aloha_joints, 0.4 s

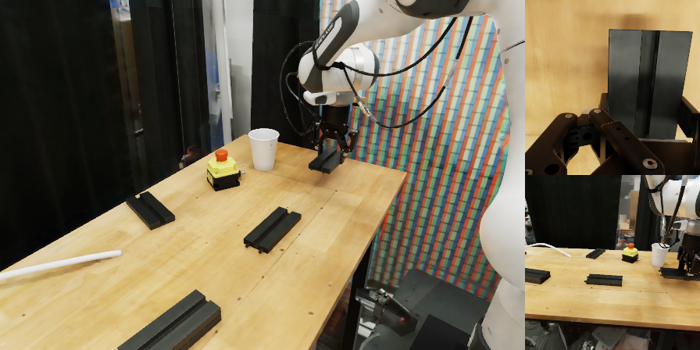R joints -28 30 -10 -102 7 131 -138, 526 -390 58, -1 2 -100, -99 -15 1, 64. Camera 66 455 508, 57 -67 -47, -76 -65 0
[-0.492, 0.524, -0.167, -1.787, 0.114, 2.288, -2.415, 0.73]

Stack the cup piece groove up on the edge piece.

[-0.312, 0.293, -0.172, -2.139, 0.064, 2.427, -2.184, 0.50]
